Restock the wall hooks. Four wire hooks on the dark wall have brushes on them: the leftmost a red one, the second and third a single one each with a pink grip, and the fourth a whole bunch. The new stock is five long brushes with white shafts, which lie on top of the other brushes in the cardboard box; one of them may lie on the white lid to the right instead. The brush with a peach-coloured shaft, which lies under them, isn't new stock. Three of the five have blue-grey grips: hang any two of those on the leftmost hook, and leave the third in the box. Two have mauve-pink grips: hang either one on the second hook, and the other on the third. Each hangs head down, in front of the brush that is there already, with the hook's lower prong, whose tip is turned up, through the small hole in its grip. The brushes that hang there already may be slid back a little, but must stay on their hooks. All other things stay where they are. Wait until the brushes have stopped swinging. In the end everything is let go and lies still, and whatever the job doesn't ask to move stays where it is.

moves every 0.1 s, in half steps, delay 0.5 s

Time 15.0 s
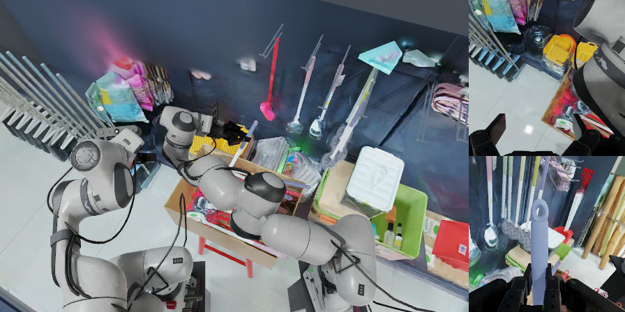C560 R515743419592539496506475403020e517698327 L417712375499588547600497507088e443664226

R495494505
R492496502
R494498499
R496498499
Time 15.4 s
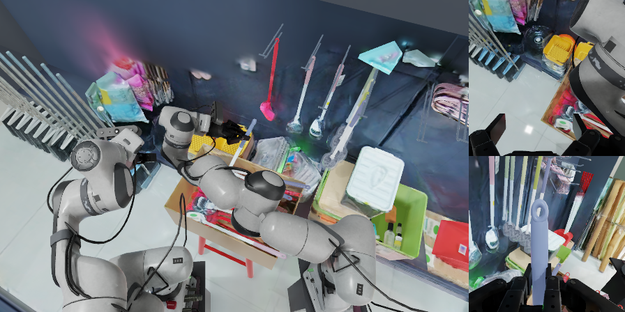C560 R515742420593537496505475403020e518701331 L417712375499588547600497507088e443664226

hold
hold
hold
hold
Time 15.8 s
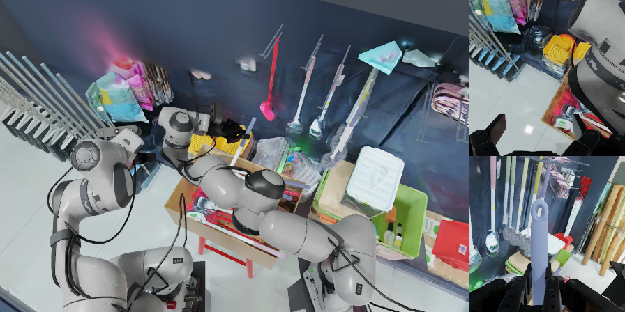C560 R514741421594535497506475403020e518703332 L417712375499588547600497507088e443664226

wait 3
R505490495
R509478494498502500490
R518448486494502501490e500464480
R527420480492504502490
R537384472490502500490
R542362465489500498490
R545354460490494492490
